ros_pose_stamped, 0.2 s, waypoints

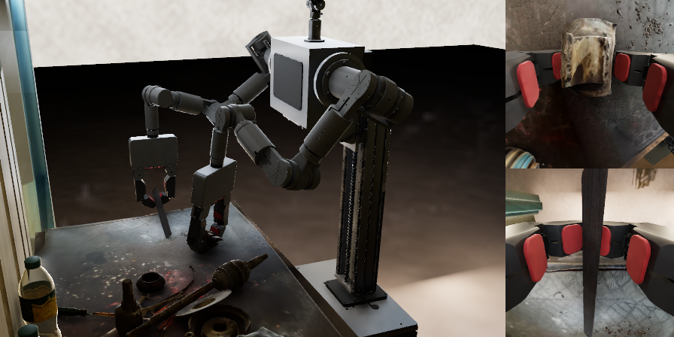R 564 -348 3, 1 1 -100, -100 0 -1, 2. L 457 36 20, 10 -14 -99, -79 -61 0, 59. Base. Camera 813 1572 856, -30 -89 -34, -95 32 0
right_pose: {position: {x: 0.5644, y: -0.3484, z: 0.0026}, orientation: {x: -0.709, y: 0.705, z: 0.000, w: 0.005}}
right_gripper: {position: 0.0016}
left_pose: {position: {x: 0.4570, y: 0.0357, z: 0.0202}, orientation: {x: 0.895, y: -0.438, z: 0.076, w: 0.039}}
left_gripper: {position: 0.0586}
base: {forward: 0.0000, left: 0.0000, turn_left: 0.000}

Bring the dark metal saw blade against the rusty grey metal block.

right_pose: {position: {x: 0.5644, y: -0.3484, z: 0.0008}, orientation: {x: -0.709, y: 0.705, z: 0.000, w: 0.003}}
right_gripper: {position: 0.0000}
left_pose: {position: {x: 0.4571, y: 0.0356, z: 0.0203}, orientation: {x: 0.895, y: -0.438, z: 0.076, w: 0.039}}
left_gripper: {position: 0.0476}
